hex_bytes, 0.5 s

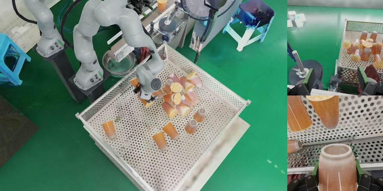R -23 1386 798, -28 86 43, -81 3 -58, 69. L 49 1207 1349, 78 31 -54, -55 -5 -83, 88. Camera 1399, 0 88 47, 100 0 0

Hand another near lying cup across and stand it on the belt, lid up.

6185B37CE80B6967FAAD48649F08AF6F387E87E001
